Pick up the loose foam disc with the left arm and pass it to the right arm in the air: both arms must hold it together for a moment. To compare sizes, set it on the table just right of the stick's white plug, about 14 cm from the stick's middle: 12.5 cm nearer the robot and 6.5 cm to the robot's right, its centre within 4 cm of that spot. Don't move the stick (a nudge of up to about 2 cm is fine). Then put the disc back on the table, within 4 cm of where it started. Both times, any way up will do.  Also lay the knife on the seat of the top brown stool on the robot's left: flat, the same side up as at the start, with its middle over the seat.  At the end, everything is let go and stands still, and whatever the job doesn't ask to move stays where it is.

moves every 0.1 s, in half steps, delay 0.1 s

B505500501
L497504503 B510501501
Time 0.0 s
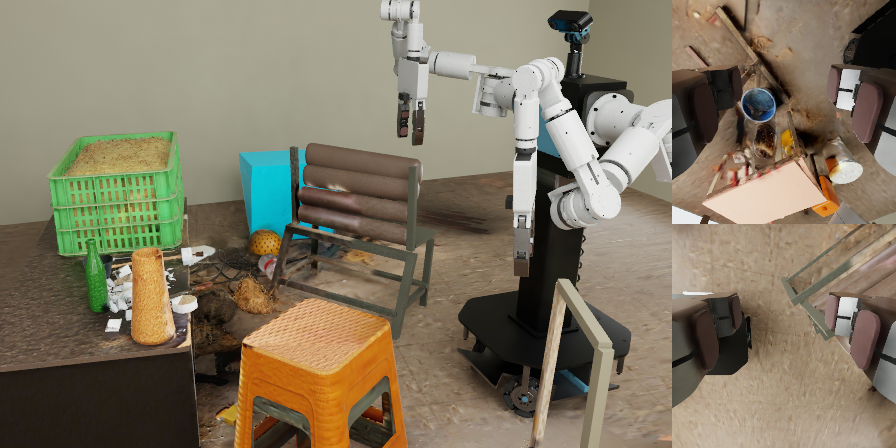C520 R569634843500600504468496595101e570577900 L616662624509600502538495592102e649619608 E500536

L497504503 B515501500
B518501500
B519501500
B519501500
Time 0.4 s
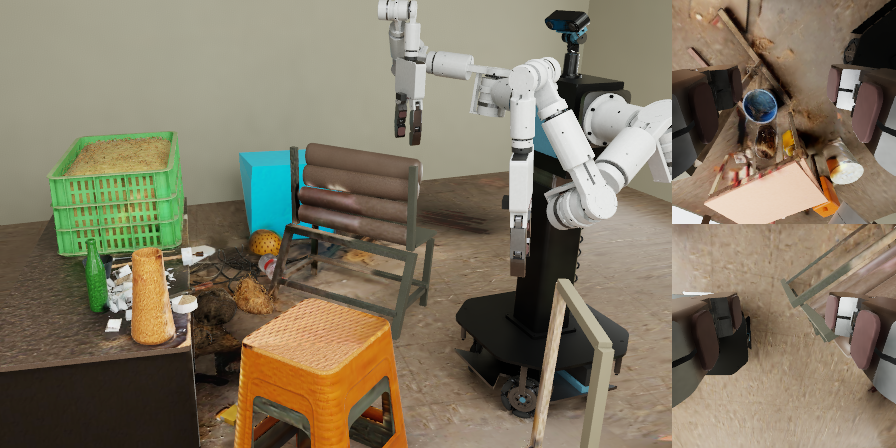C520 R566634842499600504468496595101e567576899 L613662623509600502538495592102e647619608 E500536

B519501500
B519502500
B519502500
B520502500
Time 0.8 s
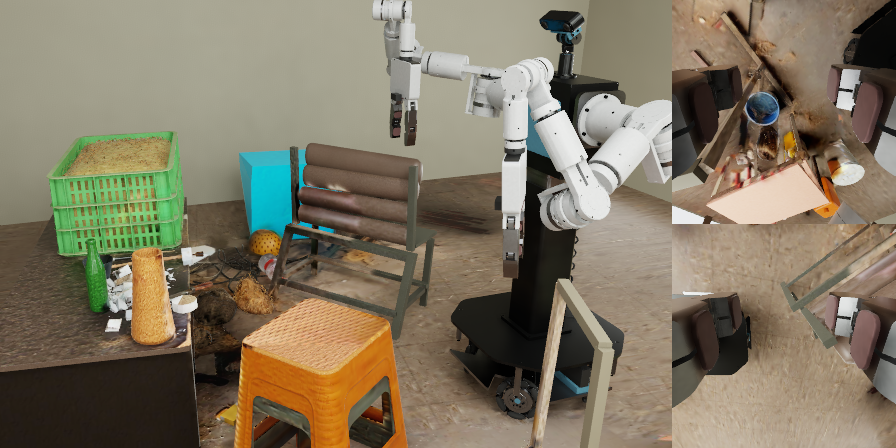C520 R562634840499600504468496595101e562576897 L608662621509600502538495592102e642619606 E500536

B520502500
B520502500
B519502500
B519502500
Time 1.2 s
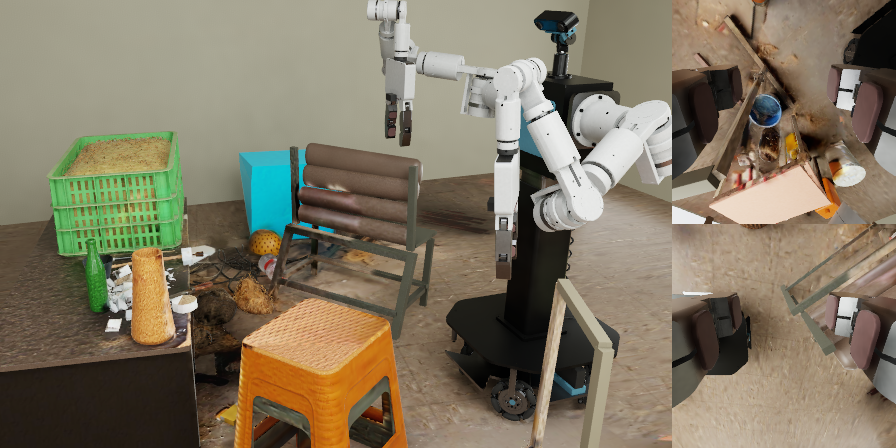C520 R557634838499600504468496595101e558576895 L604662619509600502538495592102e638619604 E500536

B519502500
B519502500
B519502500
B519502500
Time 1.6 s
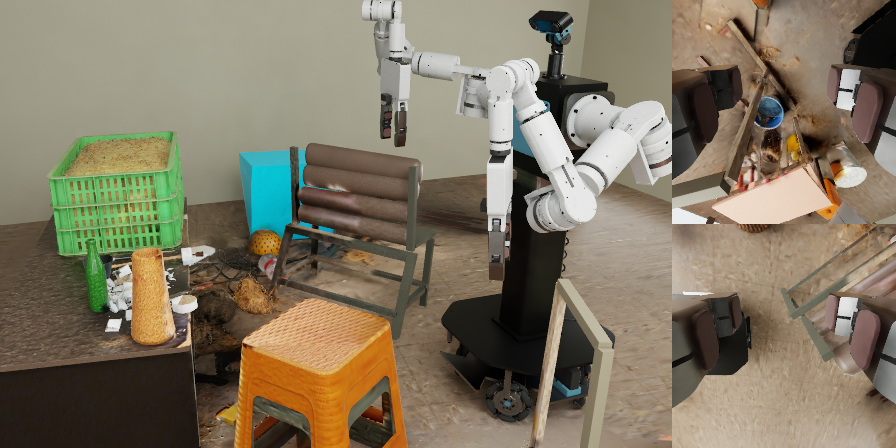C520 R553634837499600504468496595101e553576894 L599662618509600502538495592102e633619602 E500536

B519502500
B520502500
B520502500
B520502500
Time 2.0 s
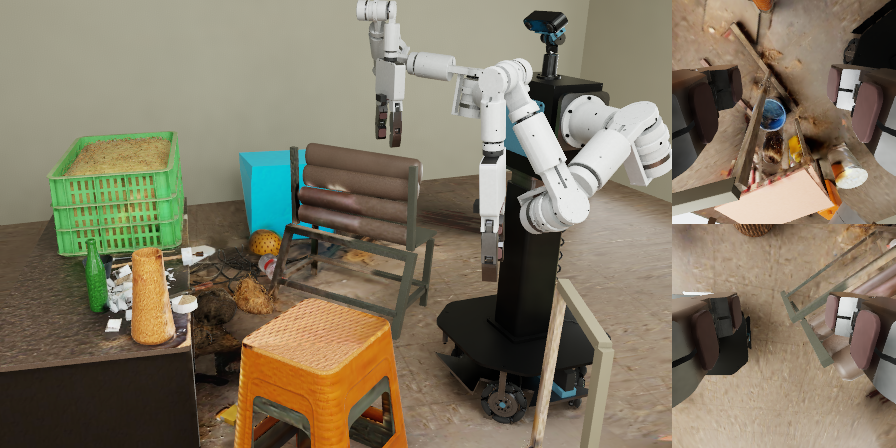C520 R548634835499600504468496595101e549576892 L595662616509600502538495592102e628619601 E500536

B519502500
B519502500
B519502500
B519502500
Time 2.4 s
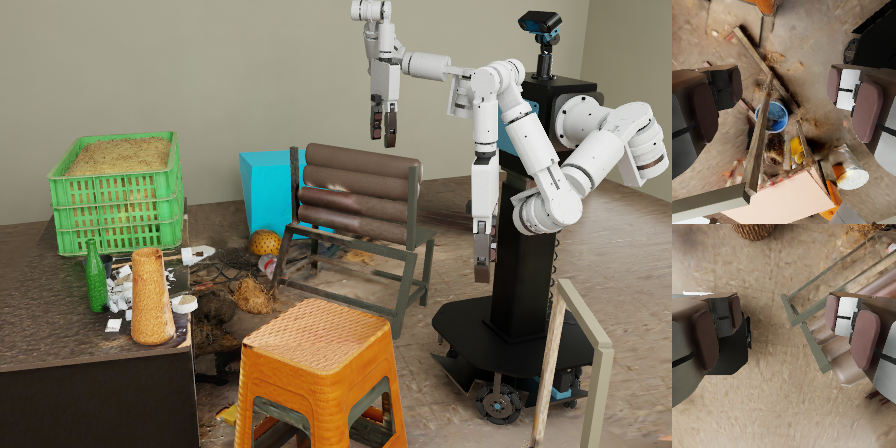C520 R544634833499600504468496595101e544576890 L590662614509600502538495592102e624619599 E500536

B520502500
B519502500
B519502500
B519502500
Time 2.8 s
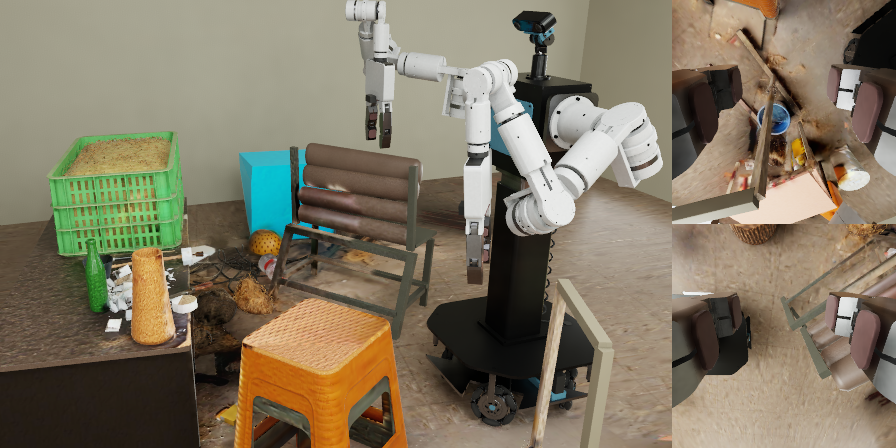C520 R539634831499600504468496595101e540576888 L586662612509600502538495592102e619619597 E500536

B519502500
B520502500
B520502500
B520502500
